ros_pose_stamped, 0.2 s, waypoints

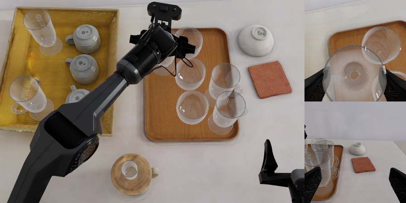R 187 -308 203, 98 -4 -21, -3 -100 3, 100. L 498 -47 133, 55 -12 -83, -22 -97 -1, 70. Camera 12 -9 863, 40 0 -92, -2 -100 -1
right_pose: {position: {x: 0.1873, y: -0.3079, z: 0.2027}, orientation: {x: 0.778, y: -0.001, z: 0.628, w: 0.023}}
right_gripper: {position: 0.0998}
left_pose: {position: {x: 0.4977, y: -0.0472, z: 0.1333}, orientation: {x: 0.950, y: -0.109, z: 0.292, w: 0.029}}
left_gripper: {position: 0.0702}

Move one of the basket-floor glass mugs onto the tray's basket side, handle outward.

right_pose: {position: {x: 0.1873, y: -0.3080, z: 0.2026}, orientation: {x: 0.778, y: -0.001, z: 0.628, w: 0.023}}
left_pose: {position: {x: 0.5002, y: -0.0452, z: 0.1176}, orientation: {x: 0.950, y: -0.103, z: 0.293, w: 0.031}}
left_gripper: {position: 0.0523}
